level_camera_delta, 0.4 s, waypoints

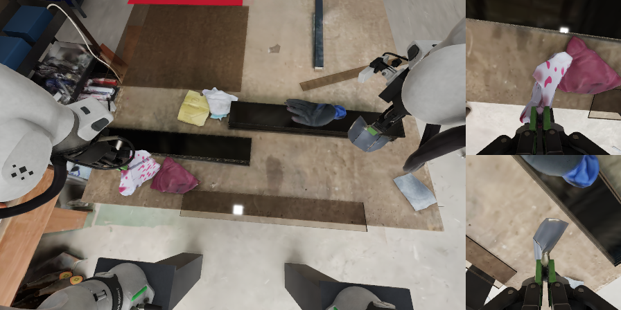R 356 483 254, 0 100 -1, 76 0 65, 9. L -326 513 170, 1 100 0, 100 -1 6, 9. Camera 675, -4 93 36, 100 4 0

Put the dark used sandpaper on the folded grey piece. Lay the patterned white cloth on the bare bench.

R592545394501535500491 L386599510500501500492
